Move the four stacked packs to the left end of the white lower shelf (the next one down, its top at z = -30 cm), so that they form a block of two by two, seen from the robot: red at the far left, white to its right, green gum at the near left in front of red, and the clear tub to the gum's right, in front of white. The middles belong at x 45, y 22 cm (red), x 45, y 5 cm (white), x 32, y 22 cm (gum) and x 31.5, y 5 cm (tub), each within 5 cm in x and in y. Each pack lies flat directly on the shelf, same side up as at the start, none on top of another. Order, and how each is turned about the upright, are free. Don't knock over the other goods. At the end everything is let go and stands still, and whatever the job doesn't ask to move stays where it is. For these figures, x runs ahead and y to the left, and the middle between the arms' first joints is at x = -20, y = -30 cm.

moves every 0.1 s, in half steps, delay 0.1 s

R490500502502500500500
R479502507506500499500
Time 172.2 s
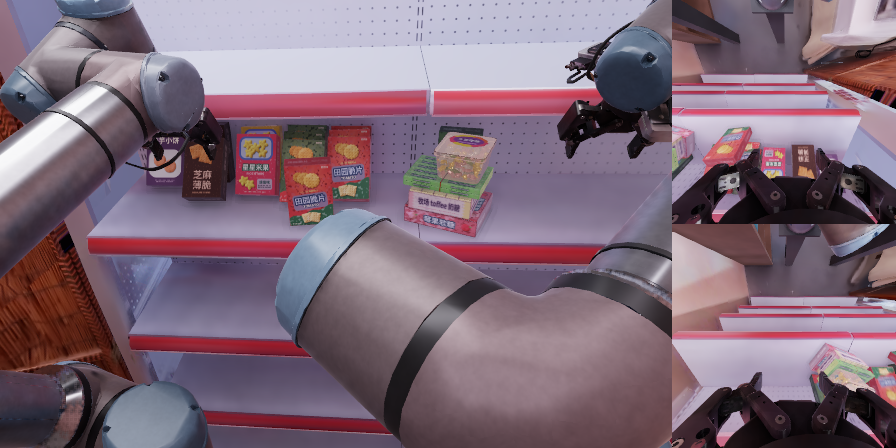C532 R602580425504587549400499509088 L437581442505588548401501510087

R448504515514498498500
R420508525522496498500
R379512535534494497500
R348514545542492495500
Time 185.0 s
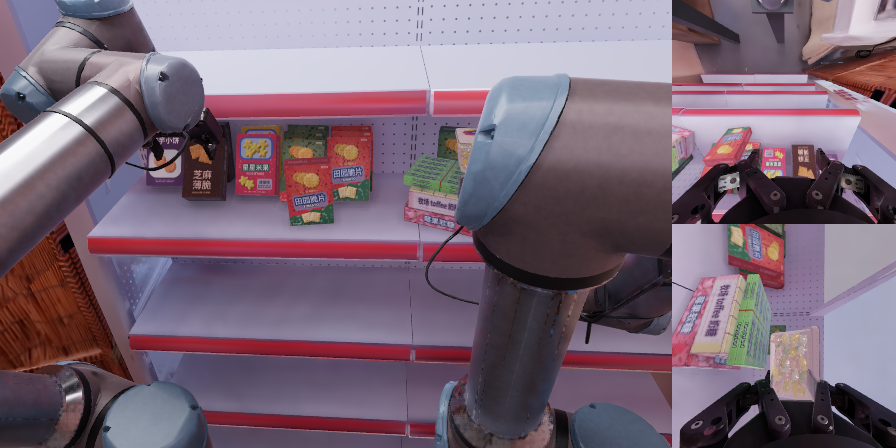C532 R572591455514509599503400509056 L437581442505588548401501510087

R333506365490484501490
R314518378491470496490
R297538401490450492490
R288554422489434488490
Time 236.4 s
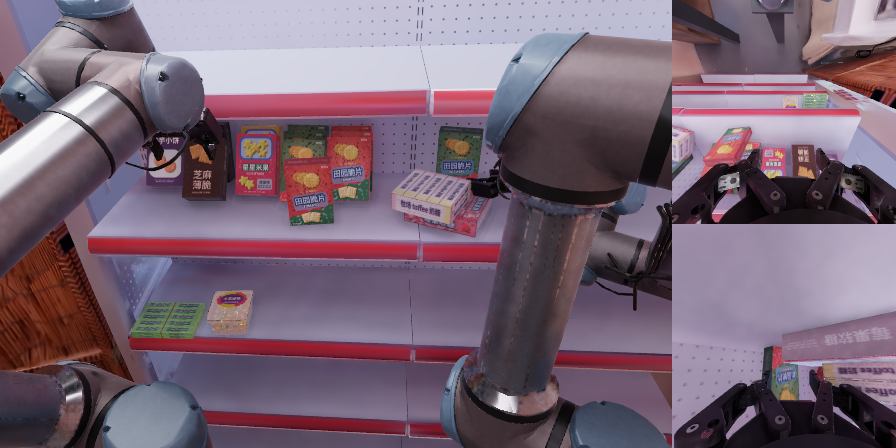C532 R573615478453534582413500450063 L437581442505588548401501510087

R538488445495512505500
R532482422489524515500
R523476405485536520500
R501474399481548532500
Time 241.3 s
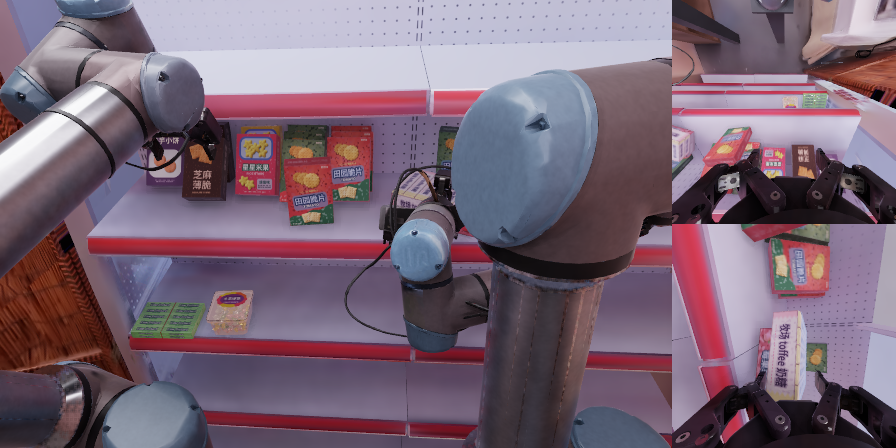C532 R552615456531529590510404528078 L437581442505588548401501510087

R502486501505500497475
R498478492509500496460
R497474488511500495460
R494470485511500495460
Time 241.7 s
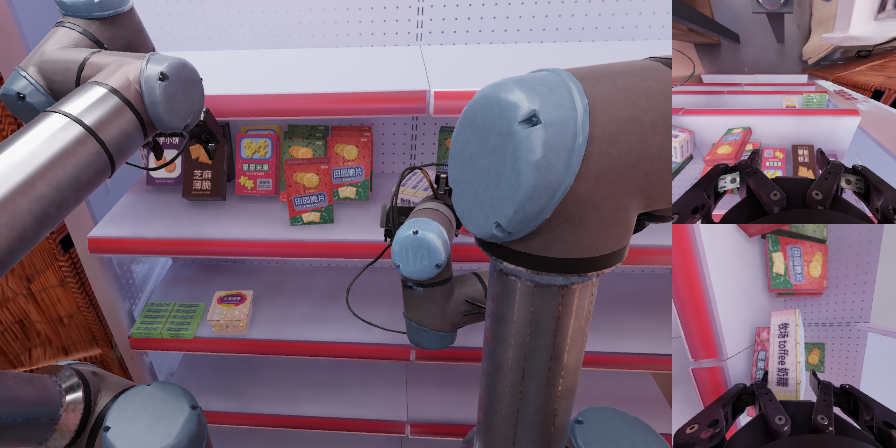C532 R552613456532526591509404525053 L437581442505588548401501510087

R494468485511500495460
R495470487509500496460
R497470488508500498460
R498474492506500499460
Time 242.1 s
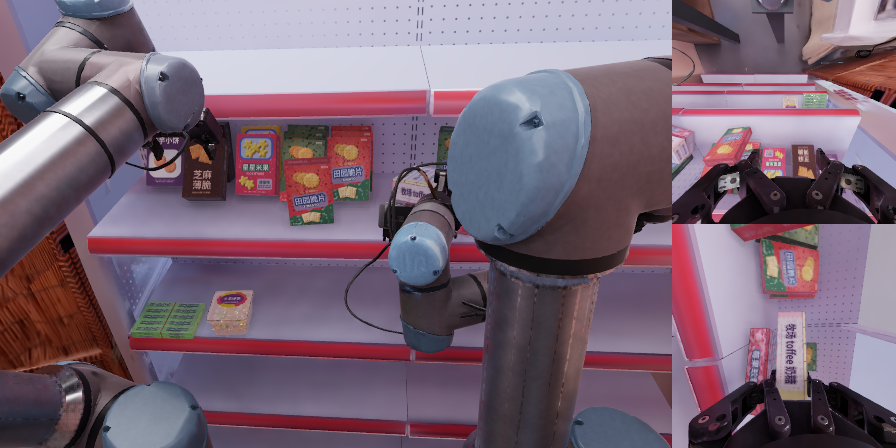C532 R551609454532522592507402521043 L437581442505588548401501510087

R499476494504500499460
R499484496
R500488498
R500494500
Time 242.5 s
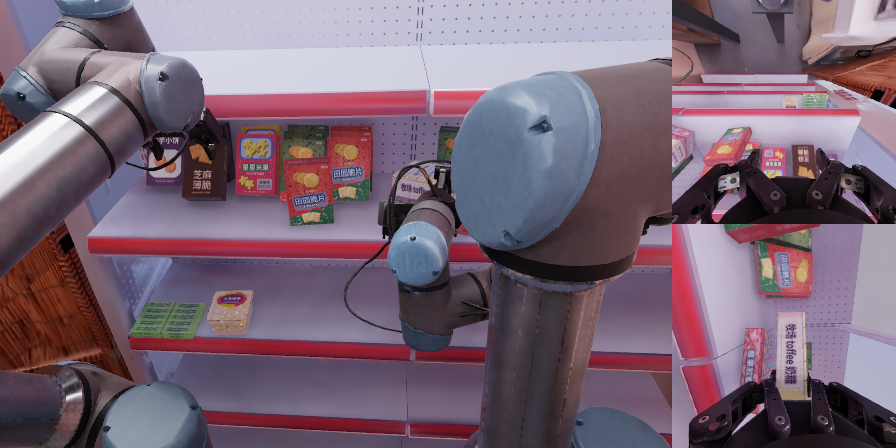C532 R551607454533520592507402519043 L437581442505588548401501510087

R500496500
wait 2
R496492493500498500490
R495488487500494500490
R484478471498484500490
R476474455496476499490
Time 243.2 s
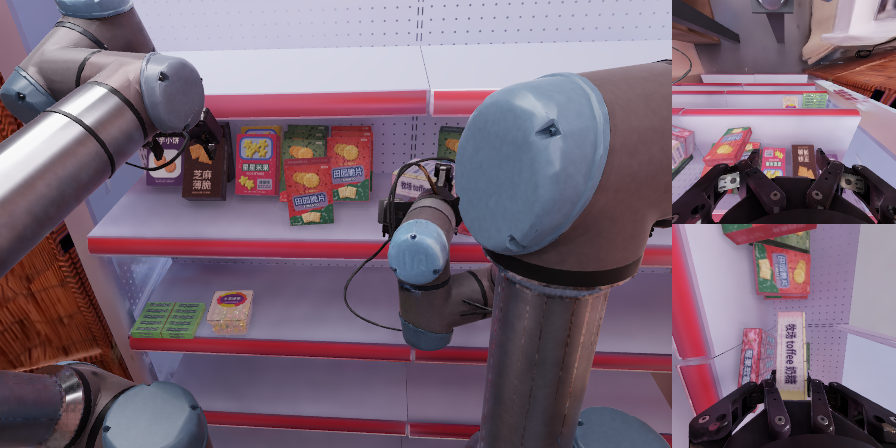C532 R551605453531520593507402519043 L437581442505588548401501510087

R462474440493460498490
R449474428493446498490
R421482417491432496490
R396492409490422494490
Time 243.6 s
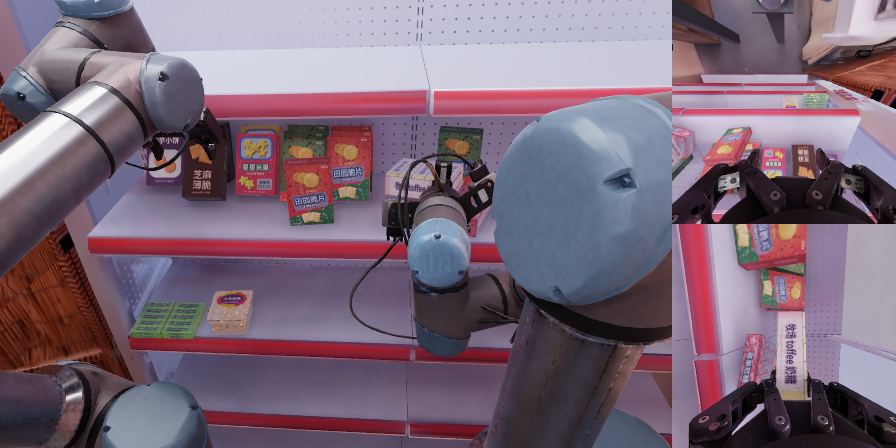C532 R546601446515522596502402522043 L437581442505588548401501510087

R363508401490418492490
R337522395492416492490
R316544394491420490490
R304560395491424490490
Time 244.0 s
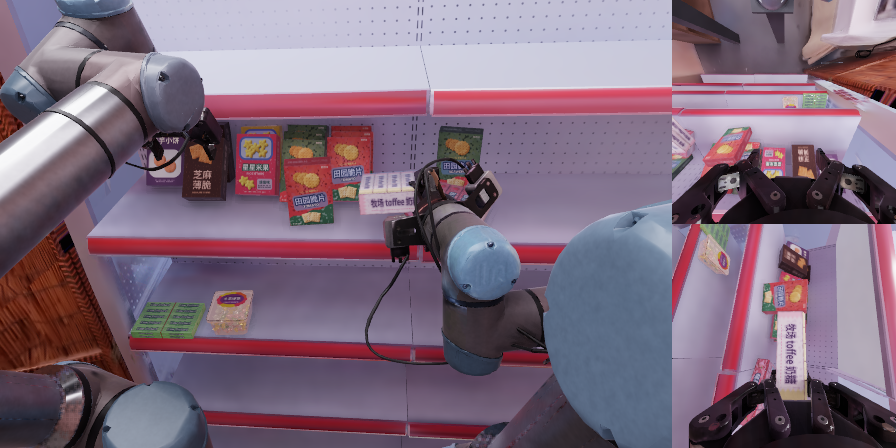C532 R529601435482526595491403524042 L437581442505588548401501510087

R299582399488430486490
R298598405488434485490
R303618416487442483490
R309634425487446481490
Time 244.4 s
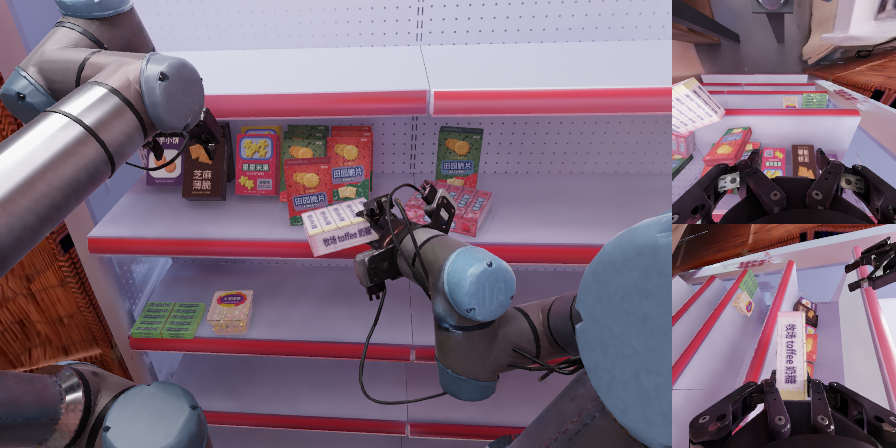C532 R505611423458532585479405525042 L437581442505588548401501510087

R318648443487456481490
R328662457489462480490
R339676477489474482490
R348684495492484484490
